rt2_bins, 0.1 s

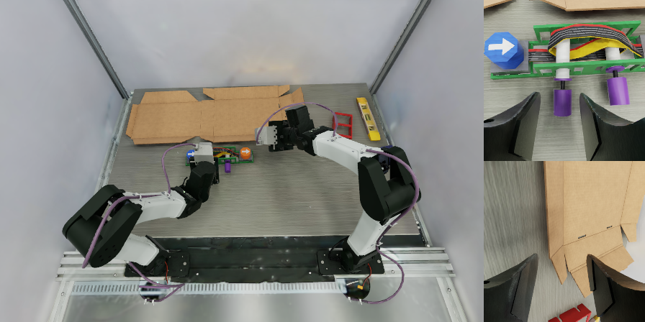R 439 -113 93, 56 44 -71, 78 3 63, 54. L 323 157 54, 90 -2 -44, -2 -100 0, 45. Camera -112 24 853, 50 1 -87, -1 -100 -2

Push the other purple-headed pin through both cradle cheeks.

0 128 128 128 128 128 128 111 128 128 126 128 128 128 136
